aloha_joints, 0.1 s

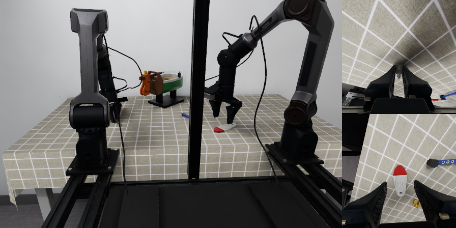R joints 39 92 -45 -1 47 -77, 189 -132 54, 0 0 -100, 88 48 0, 64. L joints 7 113 -64 -13 60 -25, 294 290 16, -23 -17 -96, 62 -78 -1, 15. Camera -560 126 375, 92 -8 -37, -8 -100 0
[0.114, 1.979, -1.121, -0.229, 1.040, -0.435, 0.15, 0.689, 1.608, -0.786, -0.020, 0.828, -1.349, 0.64]

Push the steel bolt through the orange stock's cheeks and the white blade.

[0.112, 1.935, -1.148, -0.215, 1.086, -0.456, 0.00, 0.689, 1.608, -0.786, -0.020, 0.828, -1.349, 0.64]
